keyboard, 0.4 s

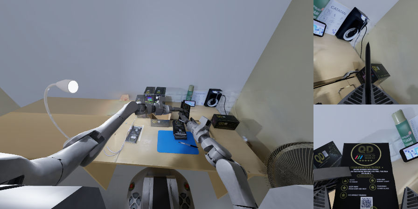R 228 450 534, -13 16 98, 87 49 3, 110. L 197 420 576, 91 27 32, 42 -69 -59, 4. Base. Camera 644, 0 54 84, 100 0 0

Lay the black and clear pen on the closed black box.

R> d6 r9 s20 l1 z2 L> r1 x4
